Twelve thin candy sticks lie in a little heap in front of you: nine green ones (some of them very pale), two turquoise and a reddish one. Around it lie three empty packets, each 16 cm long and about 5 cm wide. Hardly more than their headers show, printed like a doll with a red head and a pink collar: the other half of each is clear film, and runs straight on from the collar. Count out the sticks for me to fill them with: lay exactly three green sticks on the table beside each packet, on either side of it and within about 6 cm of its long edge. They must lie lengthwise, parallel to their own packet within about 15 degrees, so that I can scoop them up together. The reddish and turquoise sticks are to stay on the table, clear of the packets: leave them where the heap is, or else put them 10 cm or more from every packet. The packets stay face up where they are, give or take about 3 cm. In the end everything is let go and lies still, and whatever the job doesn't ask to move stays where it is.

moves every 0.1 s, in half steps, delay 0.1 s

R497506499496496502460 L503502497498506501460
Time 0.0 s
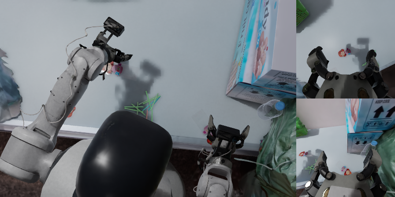C581 R563861285527529592596497473121e527838152 L468890362531583547583500444120e400853265

R497512499493494503460 L506506493498512501460
R492536497474482504460 L513518480494534507460
R485556495458470508460 L523528465490554513460
R484566493446462505460 L527534459490570517460
R484578492438456501460 L531538455490580519460e479472582
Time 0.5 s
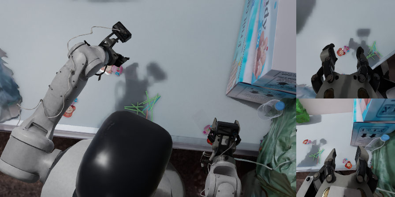C581 R559871284509552585599499490055e537838154 L473895355539587531562500422055e398852271

R486580493436454496467 L531542455494584522467e488468589
R488580496438454491481 L530544456497584525480
R486580497438454486493 L532542452500584526492
R486580497439454482500 L534540452503586524500e531464576
R485578500441454476500 L536540451506586521500e535464570
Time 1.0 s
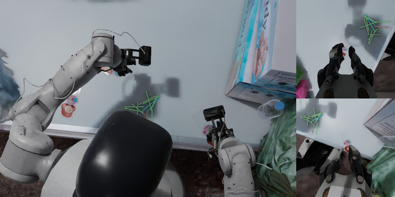C581 R554893280487591538595500531015e563840176 L482907338531595498490502401014e400844290

R482578503444456473500e534512642 L530542456512586523500
R483566505459464478500e544486618 L532544452515584520500
R493552503471474482500 L525542460519586520500
R503536501484486487500 L517544463523588519500e583400587
R502524504493494494500 L523542465524590516500e598420555
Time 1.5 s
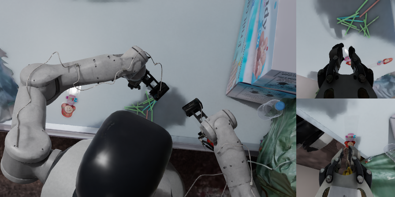C581 R550910279499600498582502558015e572841203 L491919321512599492424504435014e410829311

R501514502e522478517 L515538474520570513500
R500510500e529470514 L513534480516548508500
R511502500 L506528487508524503500
R504500500 L503520492501508502500e531478507
L499514503e528470510
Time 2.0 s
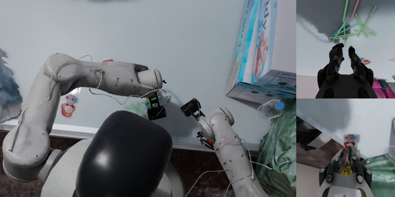C581 R550913280501600496580501559015e575837208 L493928314504600501403504476014e425820316

Re519476510 L497506510
Re519476510 L498504505
R507498501 L501500502
hold
R497502499
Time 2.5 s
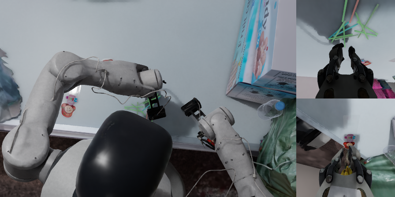C581 R551913280501600496581501559015e577835209 L493930314503600502403503476014e429817317

hold
hold
hold
hold
hold
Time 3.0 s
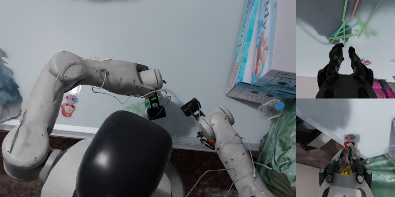C581 R550913280501600496580501559015e577835209 L493929315503600502403503476014e429817317

hold
L501506497
L501510497
L501510497
L499510498500498500500e519482505
L501512497e526478505
